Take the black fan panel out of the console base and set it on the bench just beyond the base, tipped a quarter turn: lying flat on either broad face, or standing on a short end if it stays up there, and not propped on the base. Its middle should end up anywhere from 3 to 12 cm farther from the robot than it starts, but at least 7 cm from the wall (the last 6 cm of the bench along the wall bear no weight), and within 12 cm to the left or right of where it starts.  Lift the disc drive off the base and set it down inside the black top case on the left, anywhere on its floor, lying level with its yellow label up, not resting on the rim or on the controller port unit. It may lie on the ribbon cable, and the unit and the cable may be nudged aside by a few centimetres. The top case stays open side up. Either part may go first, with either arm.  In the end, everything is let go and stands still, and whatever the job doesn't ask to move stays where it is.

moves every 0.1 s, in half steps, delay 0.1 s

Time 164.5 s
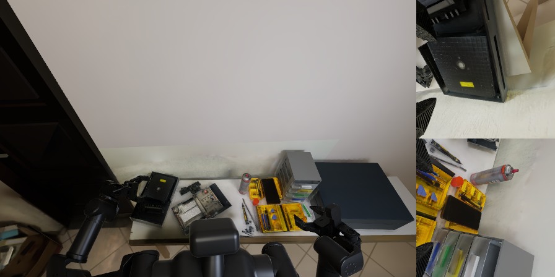C548 R611740348466558574591501541095e602751251 L419760387543578546519443580080e377722273

hold
hold
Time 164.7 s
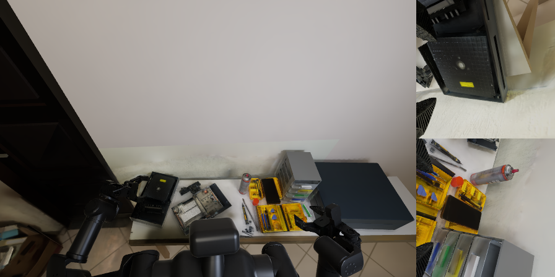C548 R611740348466558574591501541095e602751251 L419760387543578546519443580080e377722273

hold
hold
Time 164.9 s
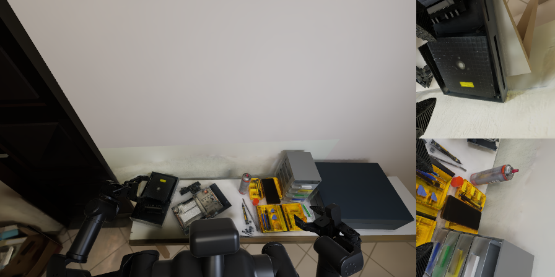C548 R611740348466558574591501541095e602751251 L419760387543578546519443580080e377722273

hold
hold
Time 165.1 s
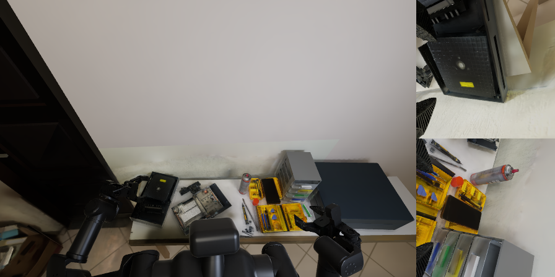C548 R611740348466558574591501541095e602751251 L419760387543578546519443580080e377722273

done
